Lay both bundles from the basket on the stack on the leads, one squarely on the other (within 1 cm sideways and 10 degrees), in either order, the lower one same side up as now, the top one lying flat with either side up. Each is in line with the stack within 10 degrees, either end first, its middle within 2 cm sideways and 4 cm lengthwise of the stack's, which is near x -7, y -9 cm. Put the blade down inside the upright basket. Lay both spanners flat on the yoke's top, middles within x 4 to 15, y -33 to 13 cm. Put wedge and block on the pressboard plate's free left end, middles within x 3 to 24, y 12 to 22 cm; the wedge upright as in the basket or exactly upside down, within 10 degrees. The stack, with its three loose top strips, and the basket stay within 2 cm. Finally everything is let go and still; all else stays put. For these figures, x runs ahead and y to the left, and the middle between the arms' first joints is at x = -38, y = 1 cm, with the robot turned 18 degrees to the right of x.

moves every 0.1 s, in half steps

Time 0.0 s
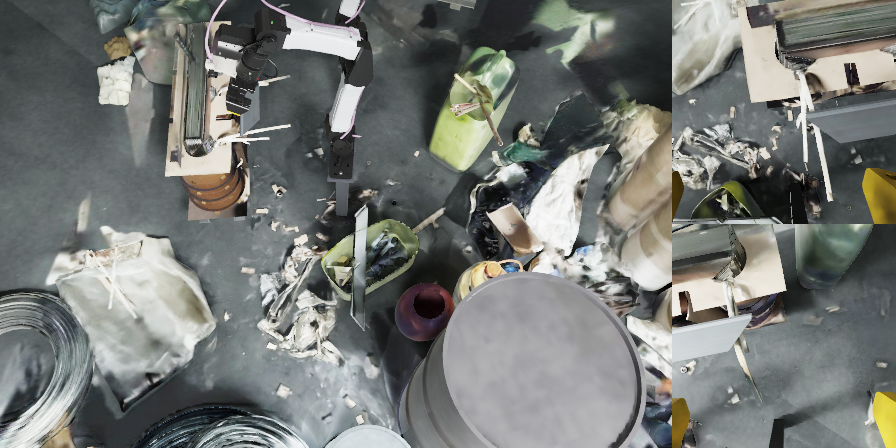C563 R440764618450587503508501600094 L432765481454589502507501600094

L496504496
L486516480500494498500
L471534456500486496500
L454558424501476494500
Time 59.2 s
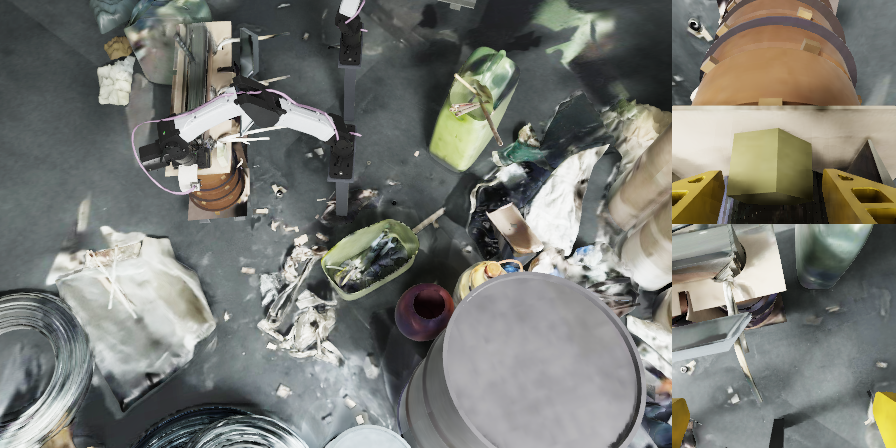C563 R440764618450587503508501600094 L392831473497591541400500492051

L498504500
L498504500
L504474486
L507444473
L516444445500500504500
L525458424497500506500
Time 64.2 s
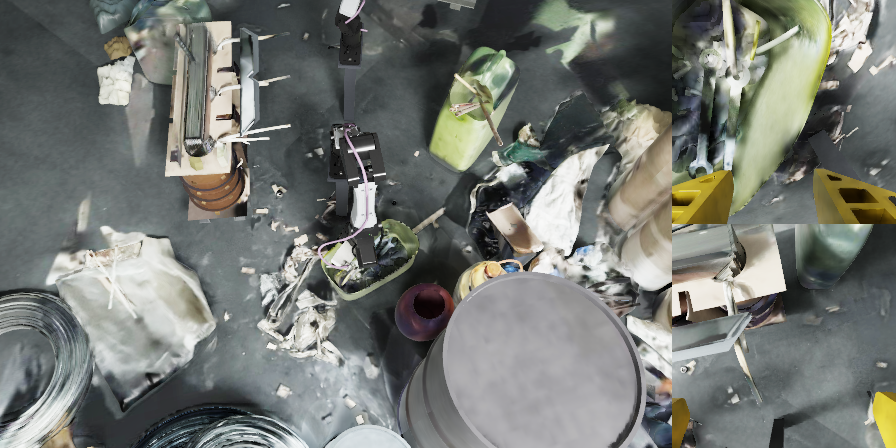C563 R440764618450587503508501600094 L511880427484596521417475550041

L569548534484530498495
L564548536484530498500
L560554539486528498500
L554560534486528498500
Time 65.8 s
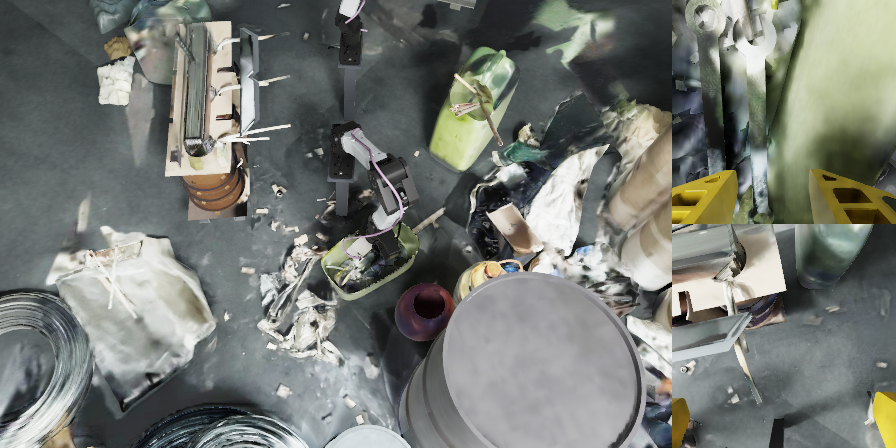C563 R440764618450587503508501600094 L524905438484598514427479565037

L510510501
L510506499
L510502497
L510502499
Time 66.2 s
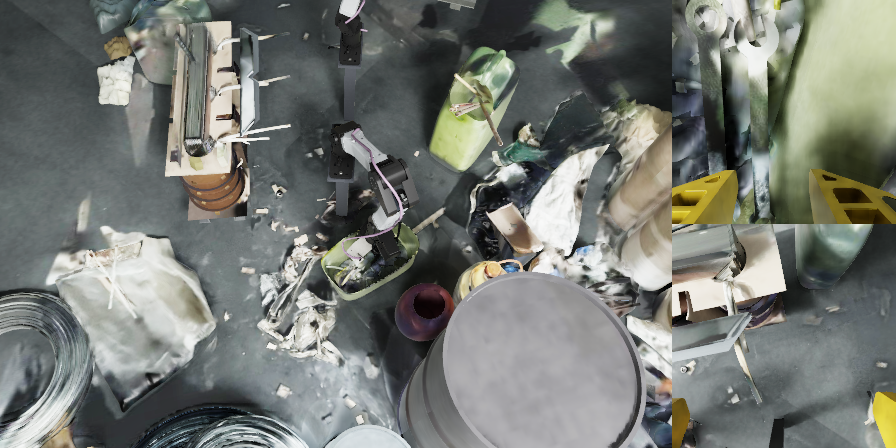C563 R440764618450587503508501600094 L524906438485598513427480566037

L510502501
L510500503
L510500503
L508500503
L508500503
L508500503
L508502503
L508500503
L508500503
L508500503
L506500503
L506500503
L506500503
L506500503
L506500503
L506500503
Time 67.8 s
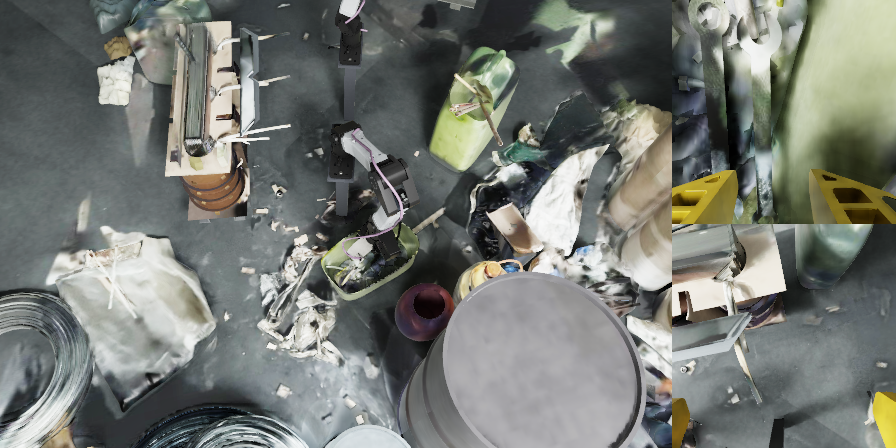C563 R440764618450587503508501600094 L525906438485598513428480566037

L504500502
hold
hold
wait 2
L502528504
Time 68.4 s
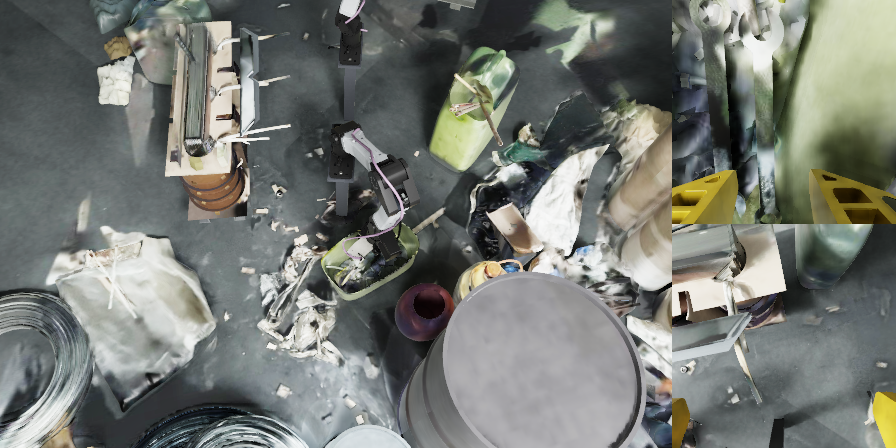C563 R440764618450587503508501600094 L526906438486598514428481567037

L502550504
L501562506
L502542502
L505532494
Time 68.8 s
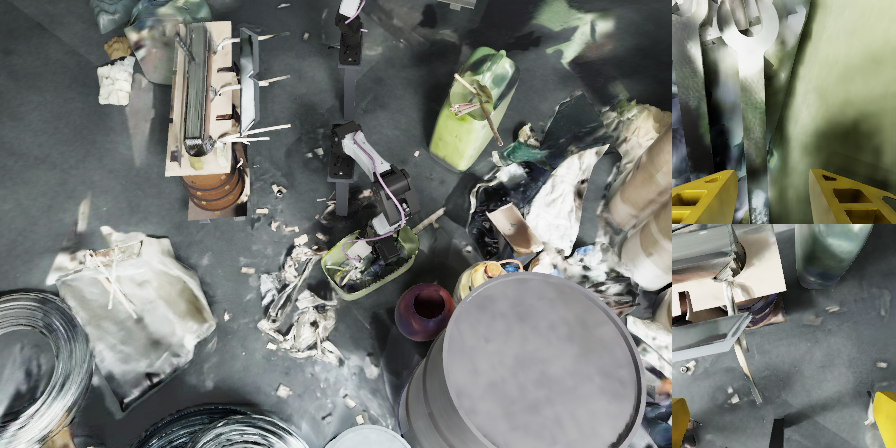C563 R440764618450587503508501600094 L525914441485598515428479566037

L507528491
L507532493
L504528498
L502522500
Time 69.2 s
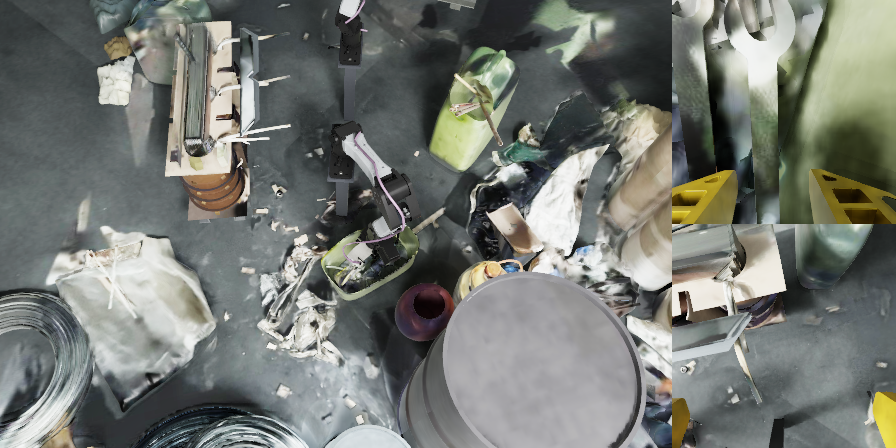C563 R440764618450587503508501600094 L526919440486598514428480567037

L502520498
L502520498
L502520500
L502518502500502500500
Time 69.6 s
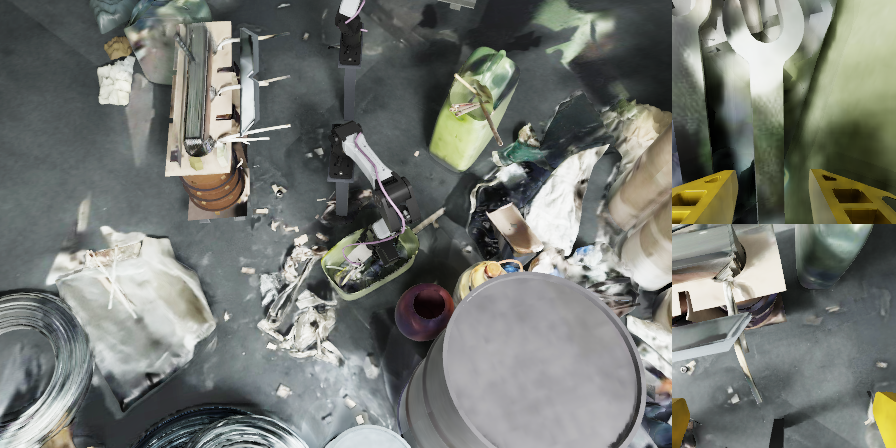C563 R440764618450587503508501600094 L526922440486598514428480567037

L502510500
L502506498
hold
hold
